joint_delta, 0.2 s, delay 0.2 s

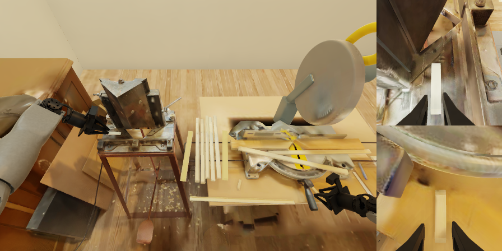R joints 4 -79 48 91 -59 -5 10, 392 -500 17, 49 28 -83, 49 -87 -1, 30. L joints 32 49 -34 -57 14 -14 84, 606 412 159, 1 -74 -68, -100 -2 0, 17. Torso joints -193. Base. Head 0 56. Camera 163 63 823, 58 0 -81, 1 -100 1

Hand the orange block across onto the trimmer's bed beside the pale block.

R500499501503500502501470 L500500500500500500500499 B500500500
